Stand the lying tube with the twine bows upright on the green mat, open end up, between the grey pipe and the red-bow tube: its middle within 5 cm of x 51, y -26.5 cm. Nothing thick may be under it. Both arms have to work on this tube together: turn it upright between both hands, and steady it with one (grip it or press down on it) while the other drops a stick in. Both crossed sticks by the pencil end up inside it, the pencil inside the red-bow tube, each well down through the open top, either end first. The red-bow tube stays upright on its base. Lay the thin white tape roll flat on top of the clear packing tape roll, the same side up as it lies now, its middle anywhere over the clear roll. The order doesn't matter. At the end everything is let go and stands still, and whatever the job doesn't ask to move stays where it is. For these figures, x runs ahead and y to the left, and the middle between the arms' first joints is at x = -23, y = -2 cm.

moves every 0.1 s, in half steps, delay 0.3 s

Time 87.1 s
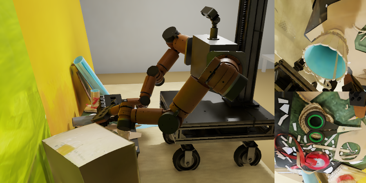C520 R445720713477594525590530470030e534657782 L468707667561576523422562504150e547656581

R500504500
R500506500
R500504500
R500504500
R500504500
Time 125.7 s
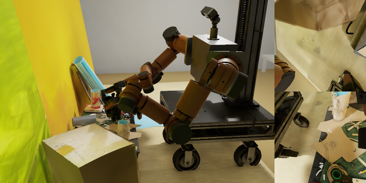C520 R462688690530582451581451467000e521652794 L492678622554581477422559520150e547660572

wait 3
L500502502
L500504502
L500504500
L500504500
hold
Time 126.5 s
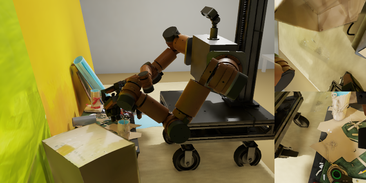C520 R462688690530582451581451467000e521652794 L492678622554580474421559519150e546658571

L500504500
L500506500
L500506500
hold
hold
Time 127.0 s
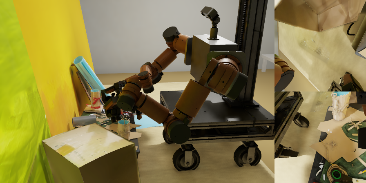C520 R462688690530582451581451467000e521652794 L492679622554580474421559519150e546659571

L500504502
hold
L500502500e497500488
L500504500e497500486
L500506498
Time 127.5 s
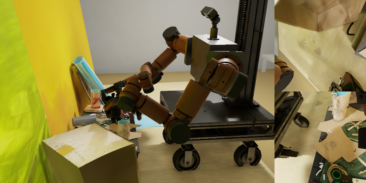C520 R462688690530582451581451467000e521652794 L492680622554580474421559519150e547659571

hold
L500504500
L500504500
L500504500
L500504500
